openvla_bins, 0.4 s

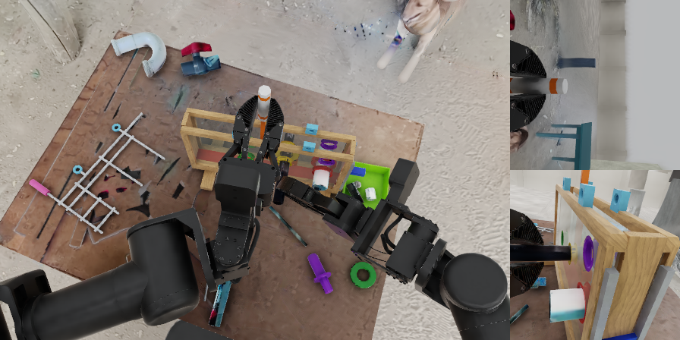R 60 32 784, -70 -36 61, 46 43 78, 19. L 13 -98 668, 19 -89 41, 98 18 -8, 18. Camera 845, 0 -39 -92

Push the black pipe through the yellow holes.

129 122 130 128 128 128 0 128 128 128 128 128 128 0
